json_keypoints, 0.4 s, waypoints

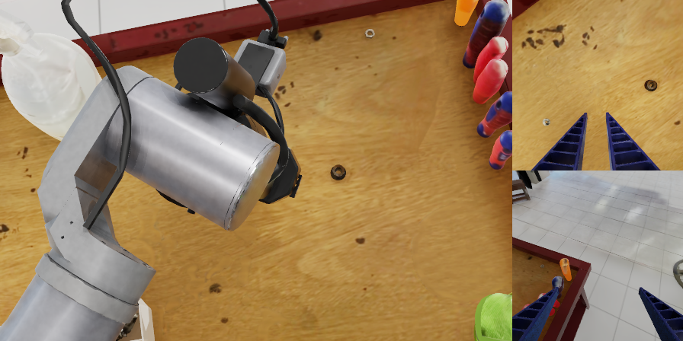R 441 -211 178, 81 14 -57, 18 -98 2, 103. L 416 165 39, 21 -18 -96, -65 -76 0, 27. Camera 199 157 733, 29 1 -96, -32 -94 -11
{"right": {"points": [343.3, -227.6, 246.9, 429.6, -150.6, 177.4, 451.4, -272.0, 179.4]}, "left": {"points": [390.1, 186.6, 154.1, 400.6, 147.2, 38.9, 430.9, 182.6, 39.0]}}

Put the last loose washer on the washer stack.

{"left": {"points": [421.3, 263.2, 139.6, 431.9, 224.1, 24.3, 461.7, 259.7, 24.3]}}
